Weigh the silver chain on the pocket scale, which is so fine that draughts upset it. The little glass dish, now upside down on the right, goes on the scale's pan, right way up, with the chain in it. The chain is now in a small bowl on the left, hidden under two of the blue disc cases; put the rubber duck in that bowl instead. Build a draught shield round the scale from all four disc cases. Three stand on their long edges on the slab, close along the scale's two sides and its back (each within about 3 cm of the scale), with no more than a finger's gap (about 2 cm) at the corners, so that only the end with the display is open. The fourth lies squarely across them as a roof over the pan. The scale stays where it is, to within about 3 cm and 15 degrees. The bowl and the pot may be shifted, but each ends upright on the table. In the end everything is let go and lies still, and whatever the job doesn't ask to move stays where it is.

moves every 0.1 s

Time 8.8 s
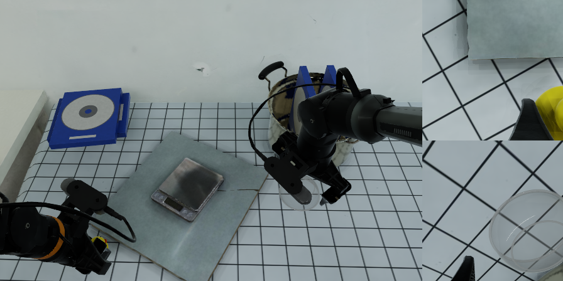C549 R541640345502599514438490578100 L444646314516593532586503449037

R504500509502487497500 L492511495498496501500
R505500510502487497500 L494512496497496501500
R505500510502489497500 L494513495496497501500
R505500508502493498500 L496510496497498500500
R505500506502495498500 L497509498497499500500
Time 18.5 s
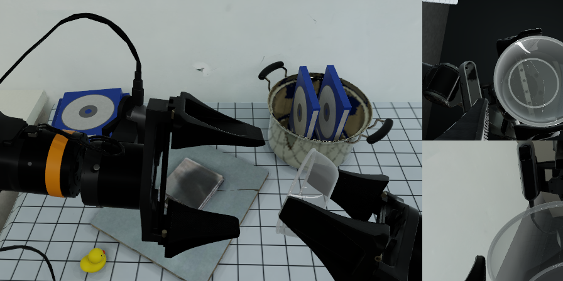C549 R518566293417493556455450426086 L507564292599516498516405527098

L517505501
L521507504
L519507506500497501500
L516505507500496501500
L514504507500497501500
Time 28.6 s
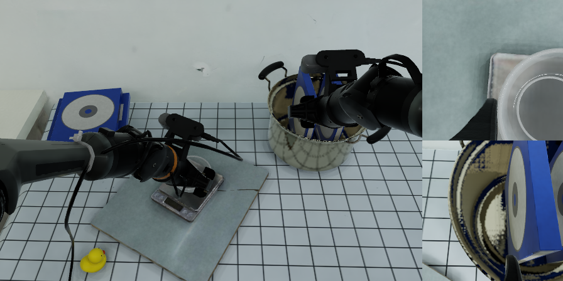C549 R547613366499575567600500502048 L485642353526585547588500452086

hold
R500503503 L500500500500500500514
R500506506 L500500500500500500514
R499513513 L499497499500500500509
R499517519 L499493497
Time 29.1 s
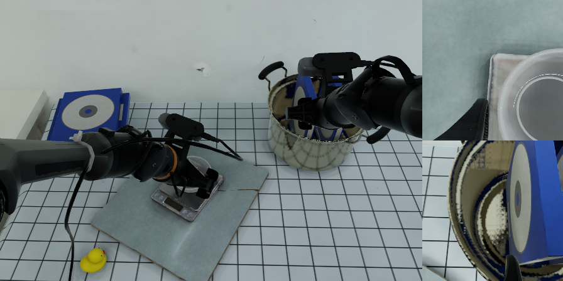C549 R546617368499576565600500502048 L485642353526584547588500452098

R499518521 L497484495
R500517521 L495479493501501501500
R502512518 L492476497504503500500
R503508515 L491476502507505499500
R503503510 L488477513513507499500
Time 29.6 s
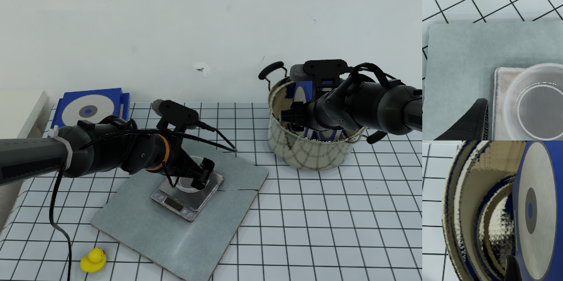C549 R546624374498576565600500503048 L483632354529580552586502448098

R503501508 L486476523518507499500
R503499506 L482478527522505502500
R503498505 L479481527523504505500
R503497504502501501460 L478486523521501507491
R503497504502501501460 L482492516515500508491
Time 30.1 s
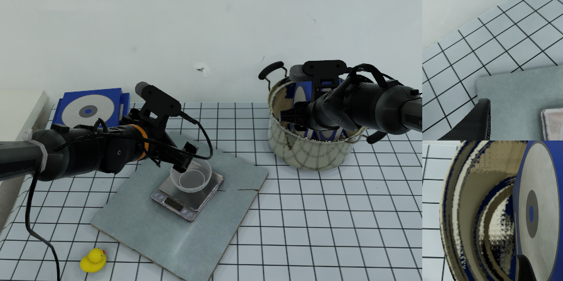C549 R546625375498576565600500502024 L477624364532563570581520445093

R503497504502501501467 L479495515514498510495
R502498503502500500486 L475498513514496513490
R501498502502500500486 L472500513515495517491
R500498501501500500486 L469502510513494519487
L468504507511493521491
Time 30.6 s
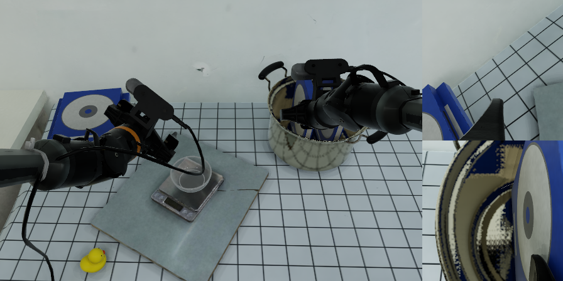C549 R546624376499575567600500502015 L467621370518551584577546456076

R500492499 L469505502509493522488
R500485500 L471505498508492523492
R501470500 L474507494505492521489
R501457500 L476508493503493520492
R501456499 L481508493501494517500
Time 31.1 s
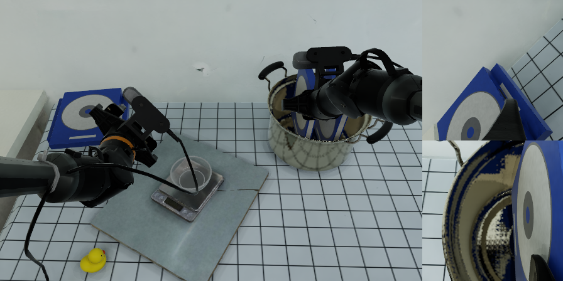C549 R546617377499575567600500502015 L456620370496542590565570470060

R501455498 L483510492500495516493
R501456497500501501490 L484511491499495517493
R501456496 L484512490498495516500
R502454495501504504490 L483513489497494518494
R504452494501506507490 L482515488496494519494
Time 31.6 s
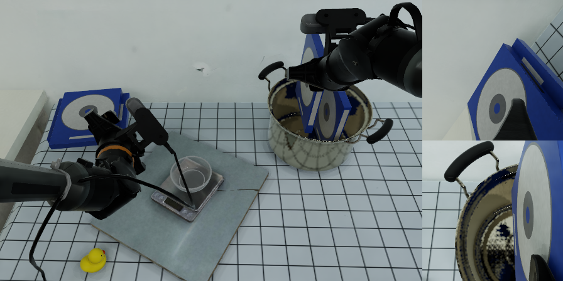C549 R547600377499574567600502499015 L449622368480538590550583475049

R503461494501506507490 L486514489496495516500
R503463493501509511490 L486516487495495518500
R503463492501512515490 L485517485495494520500
R500464490500514519490 L484519484493493522500
R496465489500515522490 L483519483492493522500
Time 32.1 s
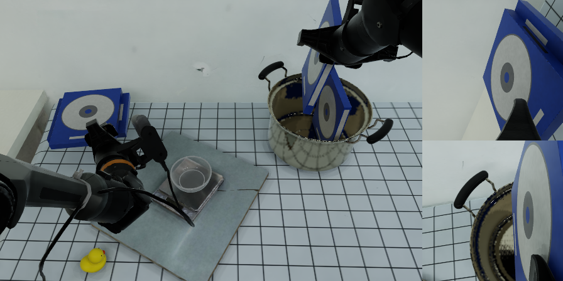C549 R548586375497572569597518485015 L443626364464535586529592475048

R489472488499513524490 L487516486493495518500
R485478488498512524490 L491512489495497513500
R481485489497511525490 L496508492497498508500
R478488489496510525490 L498507494497499504500
R474491489494509525490 L499506496497500502500
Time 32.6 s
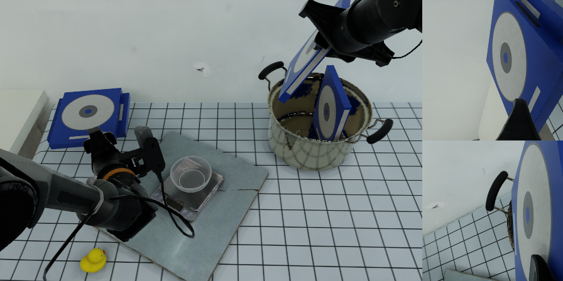C549 R543580372487572569583546468015 L440628362456532584517595472048

R472494489493509524490 L500507496
R471498489492509524490 L500507497
R470500489491509524490 L500507497
R471503489490509523490 L500506497
R471506490489509523490 L500505497
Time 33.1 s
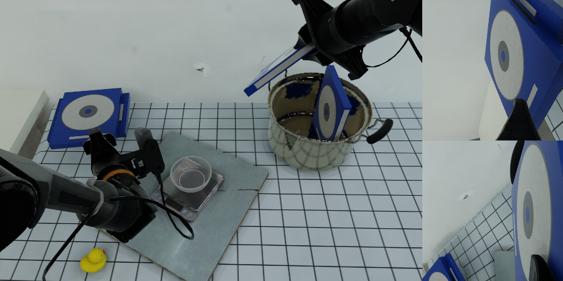C549 R534580369474572565559565452015 L439629361456533583516594471048

R471510490488509522490 L501504498
R472513490486509521490 L501502500
R471515490485510520490
R471515490485510520490
R471516489485510520490
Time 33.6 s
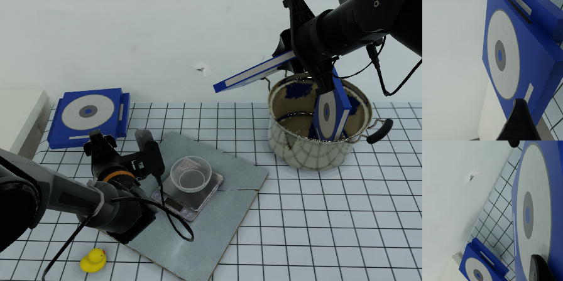C549 R525584367464573558532568434015 L440629361456534583516594470048

R471516489485509520490
R470516490485509521490
R469516491485510521490
R469516492485510521490
R470517492485510520490
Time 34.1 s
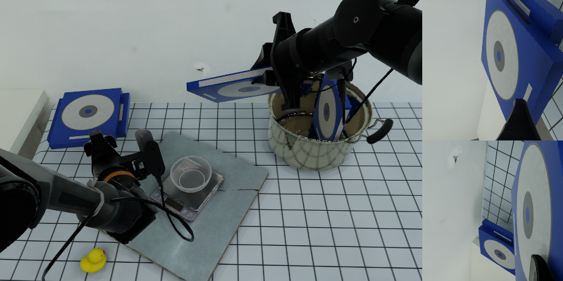C549 R515590364453572551504559419015 L440629361456534583516594470048

R472518493485510520490
R473519493485511519490
R476521494484512519490
R478522495484512518490
R481524496483512517490
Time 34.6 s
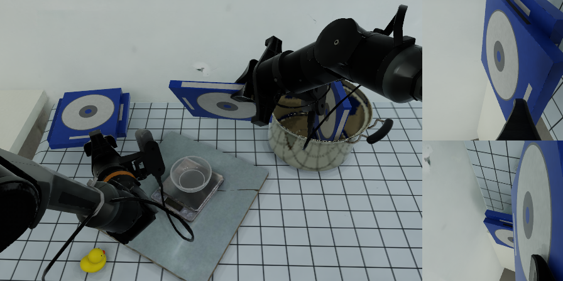C549 R507598364444569546477541412015 L440629361456534583516594470048

R484526498483513517490
R488528498482513516490
R490527499483512514490
R493521498487509511490
R494518498489508509490
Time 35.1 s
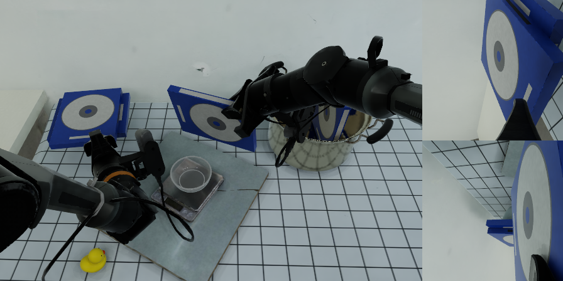C549 R504608364439567543457518411015 L440629361456534583516594470048

R496515499490507507490
R498514500491506506490
R499512499492505506490
R499511499493505505490
R498508498494503504490
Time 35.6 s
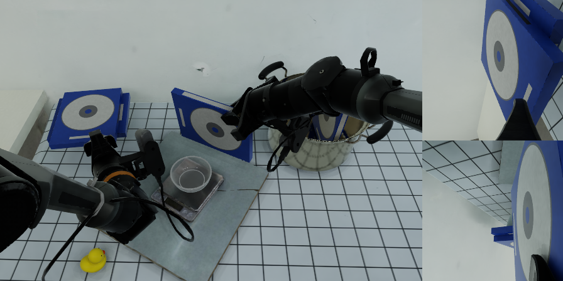C549 R504613365438567542450508414015 L440629361456534583516594470048

R498508498494503504490
R499509498494504504490
R499508498494504505490
R499506497495503504490
R498504497496501503490
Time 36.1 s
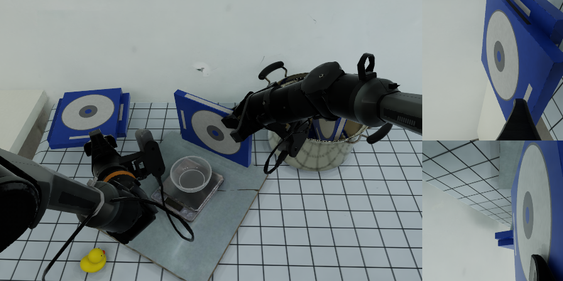C549 R504615365438567541447503415015 L440629361456534583516594470048

R498503497497501502490
R498502497
R498501497
R498501497
R498501497
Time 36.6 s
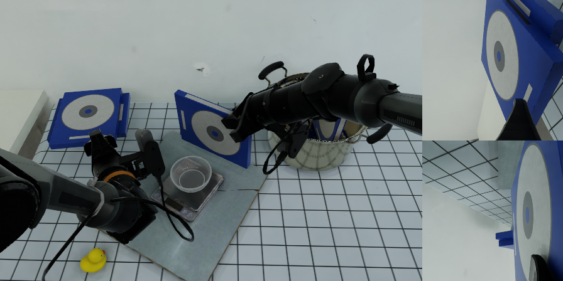C549 R504616365438567541446501416015 L440629361456534583516594470048

R498501498
R499501498
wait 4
R498502499 L498501503501500501500
R496504497 L497502507
R494509495501500501490 L493505514503500502500
R493512494 L489506521505500502500
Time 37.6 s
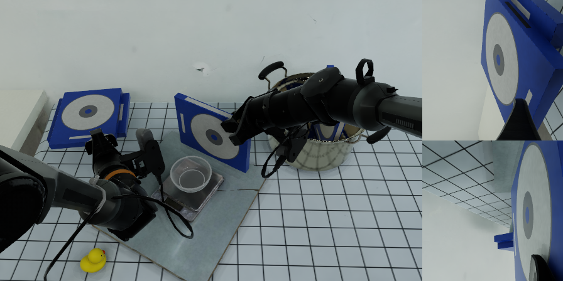C549 R503617363437566540445499416015 L439631363456533583515594470048

R493514495 L488505522506500503500
R494515497 L488502521507500503500
R497513499 L490499517506500502500
R498510500 L492498513505500501500
R499507500 L494497509504500501500
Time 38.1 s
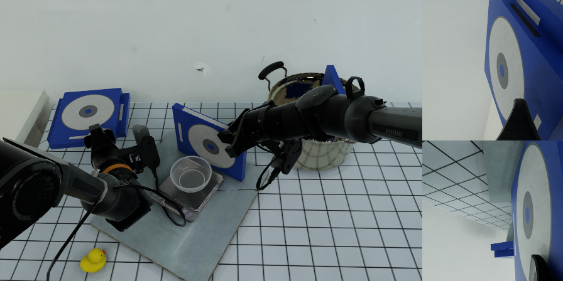C549 R502623362437566541445498417015 L435634370456528585512596474048

R499504500 L496497506504500501500
R499502500 L497495503503499501494
L498492501503499501494
R498501500501499499522 L498487501502499501483
R498501500501499499522 L498483500502499501486
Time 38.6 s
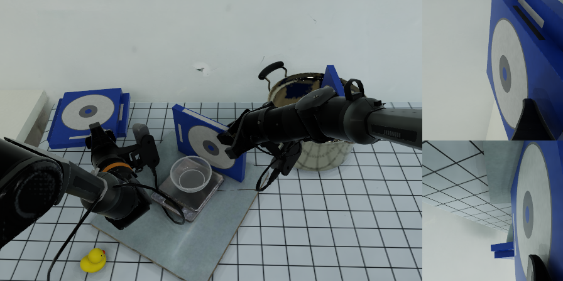C549 R502623362437566541445499416026 L435633372456527586511596475032

R499501500501499499517 L498478500502499500474
L498477500502499500481
R501497499 L498474499503499501481
R503494498 L498474498503500501483
R507485496 L502472496505501499484
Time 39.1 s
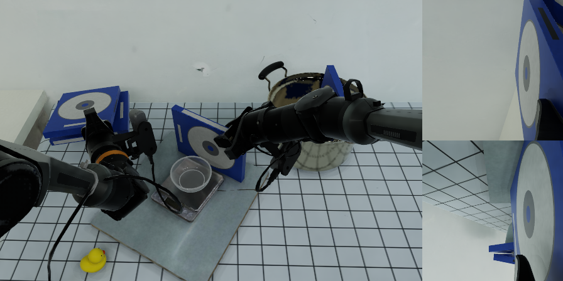C549 R501623362437566541445500416035 L435623372456523587510597480015

R511476494 L506470494507502496486
R515470492501499499500 L515471490508505491486
R517469491501498498500 L524470488510507486486
R520473493504493495500 L532471485510510482490
R521476495506490492500 L535471483510512480490
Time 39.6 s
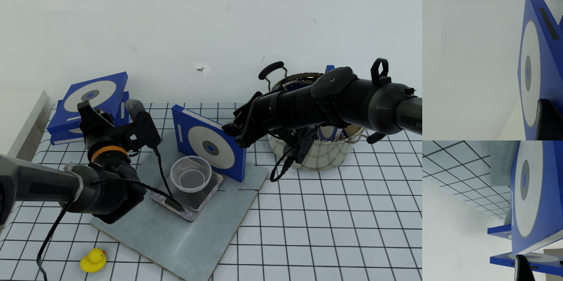C549 R506612360437566541449505414035 L442613368465521591524596487015

R522479498509486489500 L535471480509513479490
R522479500512485488500 L534470478508513479490
R517484500509488491500 L524478484506509485490
R518486501509488489500 L523478482506509485490
R520486502510487488500 L525477479506510483490
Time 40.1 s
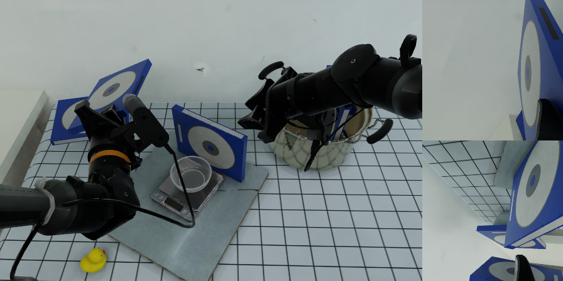C549 R512607360439570538466520408035 L452605361483520596545589489015

R516488501509490490500 L520481483505508487490
R518488502510489489500 L522480482505509485490
R520489503510487487500 L525479479505510483490
R524489504512485484500 L530478475504513480490
R527489505513484482500 L532479474504514478490
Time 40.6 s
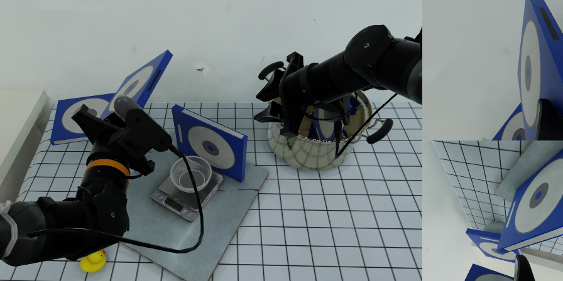C549 R519604360445575537487536408035 L462598353501518598563577485015

R526491506512484482500 L532482472503514478490
R526492507512484482500 L532484470502515478490
R526494507512484482505 L530486466500515479490
R526497507511485482500 L528487463499515480490
R520498505508489487500 L520491472500511486490
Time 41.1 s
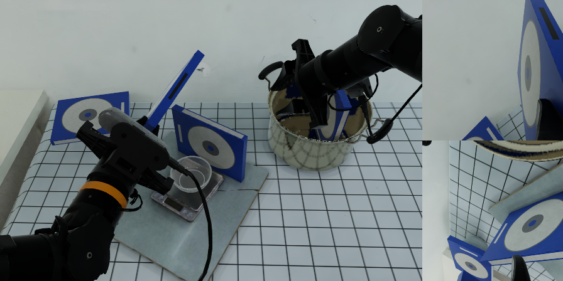C549 R527602363454580538516550415039 L473593340524516596577557471015

R519499506507490488500 L516493470499511487490
R521500506507489487500 L514495465498512486490
R518499506506490488500 L512495468498510487490
R520499506507489487500 L511499466496511487490
R522499507508488486500 L510501462495512486490
